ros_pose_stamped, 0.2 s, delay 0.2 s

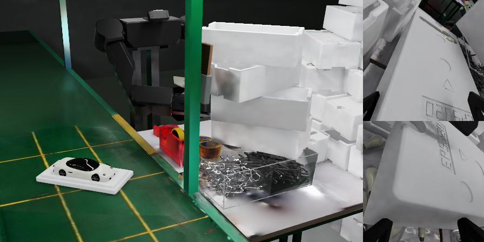R 439 280 101, 20 86 -47, 87 7 49, 73. L 431 414 143, 92 -4 -39, 19 -83 53, 100. Camera 1963 -721 793, -86 38 -35, 41 91 0
right_pose: {position: {x: 0.4389, y: 0.2800, z: 0.1005}, orientation: {x: -0.489, y: -0.705, z: -0.477, w: 0.189}}
right_gripper: {position: 0.0733}
left_pose: {position: {x: 0.4313, y: 0.4142, z: 0.1426}, orientation: {x: 0.799, y: 0.236, z: 0.523, w: 0.177}}
left_gripper: {position: 0.1000}

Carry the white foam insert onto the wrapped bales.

right_pose: {position: {x: 0.4442, y: 0.2954, z: 0.0906}, orientation: {x: -0.459, y: -0.708, z: -0.510, w: 0.167}}
right_gripper: {position: 0.0747}
left_pose: {position: {x: 0.4435, y: 0.4077, z: 0.1090}, orientation: {x: 0.784, y: 0.218, z: 0.551, w: 0.186}}
left_gripper: {position: 0.0986}
